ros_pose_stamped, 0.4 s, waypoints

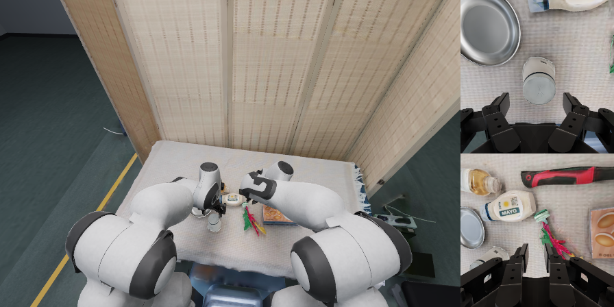R 430 -82 145, 5 34 -94, -14 -93 -34, 22. L 361 111 121, -16 2 -99, -14 -99 0, 70. Camera -59 -11 1091, 64 4 -76, 5 -100 -1
right_pose: {position: {x: 0.4303, y: -0.0821, z: 0.1453}, orientation: {x: -0.982, y: 0.072, z: -0.011, w: 0.172}}
right_gripper: {position: 0.0219}
left_pose: {position: {x: 0.3607, y: 0.1108, z: 0.1215}, orientation: {x: -0.994, y: 0.070, z: 0.083, w: 0.006}}
left_gripper: {position: 0.0700}

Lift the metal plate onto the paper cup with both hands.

right_pose: {position: {x: 0.4349, y: -0.0306, z: 0.1426}, orientation: {x: -0.982, y: 0.073, z: -0.012, w: 0.172}}
right_gripper: {position: 0.0221}
left_pose: {position: {x: 0.3839, y: 0.1493, z: 0.1317}, orientation: {x: -0.995, y: 0.070, z: 0.071, w: -0.032}}
